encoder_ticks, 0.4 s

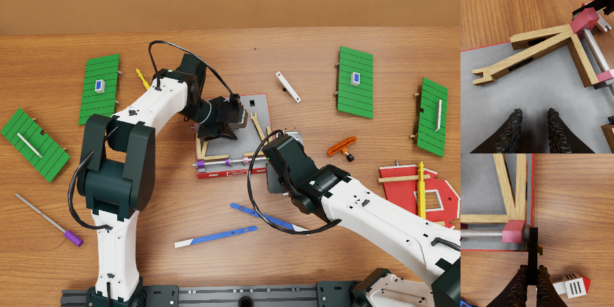R joints 36 86 44 -22 13 28, 287 -95 75, 46 5 -88, 8 -100 -1, 8. L joints -16 133 97 -50 44 83, 398 18 58, -13 -69 -72, -98 19 0, 23. Camera 67 33 789, 35 0 -94, -2 -100 0
2460,3029,2546,1795,2199,2369,8,1870,3560,3150,1479,2551,2997,23

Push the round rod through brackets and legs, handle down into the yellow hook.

2506,2988,2407,2004,2289,2372,0,1869,3583,3129,1487,2525,2997,24
